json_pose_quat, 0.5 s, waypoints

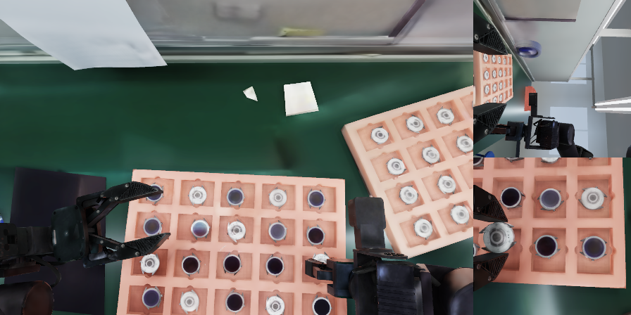R 121 -183 110, 5 8 -99, -5 -100 -9, 40. L 218 111 285, 21 -97 10, -98 -21 0, 63. Camera 179 5 785, 24 -2 -97, -2 -100 2
{"right": {"position": [0.121, -0.183, 0.110], "rotation": [0.043, -0.998, 0.024, -0.026], "gripper": 0.040}, "left": {"position": [0.218, 0.111, 0.285], "rotation": [0.466, 0.521, -0.421, 0.578], "gripper": 0.063}}

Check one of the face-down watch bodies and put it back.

{"right": {"position": [0.104, -0.197, 0.046], "rotation": [0.001, -0.999, 0.037, -0.024], "gripper": 0.030}}
